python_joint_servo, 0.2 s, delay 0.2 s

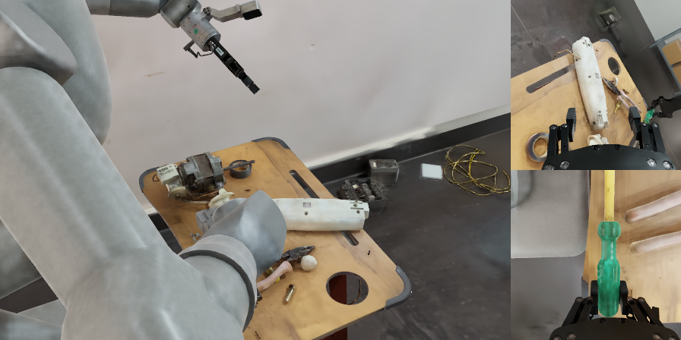R joints 35 61 -86 -108 8 36 34, 237 -198 51, 1 24 -97, 100 -2 0, 22. L joints -26 55 37 -72 -64 40 -53, 466 234 231, 32 -84 -45, -50 -55 67, 59. Camera 44 -714 795, 33 72 -62, 91 -42 0
right.servo_j([0.615, 1.069, -1.499, -1.892, 0.144, 0.631, 0.587])
right.gripper.move(0.022)
left.servo_j([-0.454, 0.952, 0.640, -1.258, -1.117, 0.702, -0.920])
left.gripper.move(0.059)

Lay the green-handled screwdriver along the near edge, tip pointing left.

right.servo_j([0.596, 1.027, -1.511, -1.836, 0.134, 0.619, 0.565])
right.gripper.move(0.000)
left.gripper.move(0.060)
